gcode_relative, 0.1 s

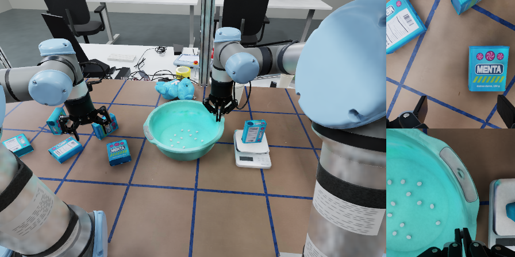R 543 -74 145, 0 0 -100, 0 -100 0, 7. L 407 368 142, 0 0 -100, 45 -89 0, 87. Camera -111 -18 674, 74 5 -67, 7 -100 1

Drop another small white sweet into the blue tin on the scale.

T1 G91 G1 X0.2 Y-20.6 Z-0.2 A0.0 B0.0 C1.8 S0.0
